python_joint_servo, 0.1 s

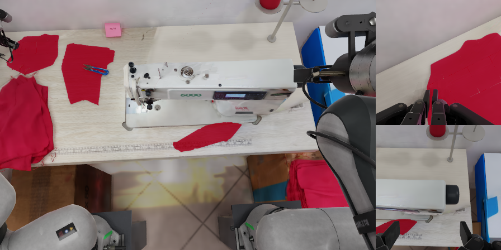R joints -1 -65 -9 -164 -7 127 -6, 344 -332 376, 46 0 -89, 1 -100 1, 89. L joints 27 50 -2 -88 -25 153 72, 705 598 28, 36 -7 -93, -42 -90 -10, 8. Camera 65 -8 908, 31 -4 -95, -6 -100 2
right.servo_j([-0.020, -1.131, -0.163, -2.865, -0.119, 2.215, -0.097])
right.gripper.move(0.089)
left.servo_j([0.473, 0.867, -0.032, -1.539, -0.438, 2.669, 1.265])
left.gripper.move(0.008)

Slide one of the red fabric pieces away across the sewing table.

left.servo_j([0.470, 0.894, -0.026, -1.486, -0.432, 2.637, 1.252])
left.gripper.move(0.000)
